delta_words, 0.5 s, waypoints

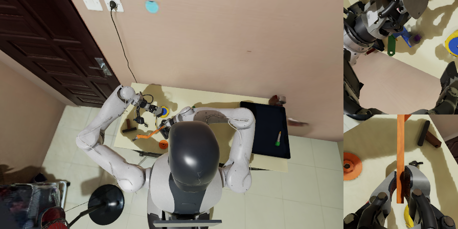R -93 1067 281, -78 59 -20, -53 -46 71, 10. L -101 973 364, 68 69 -26, -58 72 38, 118. Camera 1227, -1 94 34, 100 1 0

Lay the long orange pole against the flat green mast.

R right 45 up 7 away 38 tipaway 11 ccw 16 tipleft 4 close 10 L right 1 down 6 near 10 tipaway 0 close 24
